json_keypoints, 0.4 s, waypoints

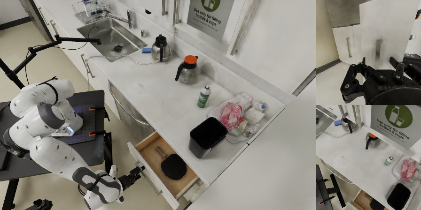R 413 -394 -119, 81 41 -43, 38 20 91, 88. Camera 435 -736 980, 13 59 -79, 98 -21 0
{"arm": {"points": [315.8, -443.7, -68.1, 392.3, -405.0, -168.0, 432.8, -383.5, -70.2]}}

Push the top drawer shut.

{"arm": {"points": [446.6, -376.1, -74.1, 522.6, -336.4, -173.9, 563.7, -316.1, -76.1]}}
